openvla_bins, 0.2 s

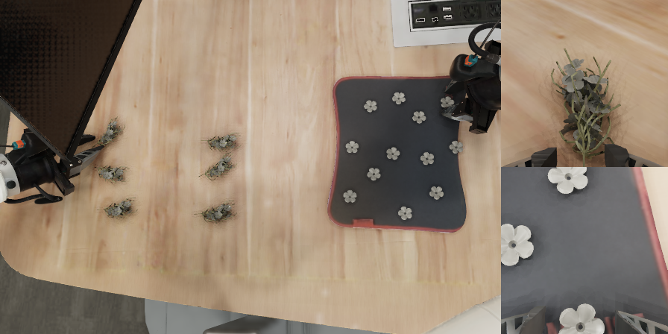R 345 -111 830, -25 12 96, 25 -95 18, 34. L -302 -41 927, 71 -34 62, 61 74 -29, 24. Camera 842, -17 -23 -96

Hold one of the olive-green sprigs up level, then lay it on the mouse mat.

128 127 127 129 128 129 94 128 128 128 128 128 128 62
